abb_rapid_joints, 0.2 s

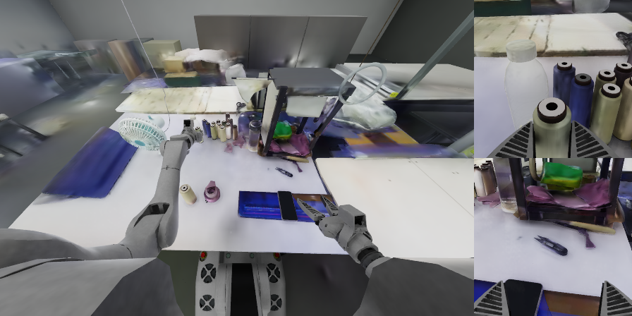R joints -125 -3 21 -143 14 -9 17, 295 -301 118, 86 10 -50, 12 -99 0, 99. L joints 37 2 -4 -93 0 45 -2, 761 279 126, 88 4 -48, 4 -100 0, 36. Base. Head 0 48. Camera 50 25 674, 66 0 -75, 0 -100 0
T_ROB_R: MoveAbsJ [-125.4,-2.7,20.8,-143.2,13.6,-8.7,16.7], vmax, fine, tool0;
T_ROB_R: g_MoveTo 99.3;
T_ROB_L: MoveAbsJ [36.8,2.1,-3.8,-92.8,-0.1,44.8,-2.1], vmax, fine, tool0;
T_ROB_L: g_MoveTo 36.1;
Set_base [0.0,0.0,0.0];
Set_head [0.0,48.4];

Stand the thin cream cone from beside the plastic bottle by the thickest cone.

T_ROB_R: g_MoveTo 101.2;
T_ROB_L: MoveAbsJ [42.9,2.9,-5.0,-105.4,-0.6,50.3,-3.4], vmax, fine, tool0;
T_ROB_L: g_MoveTo 0.0;
Set_head [0.0,48.3];
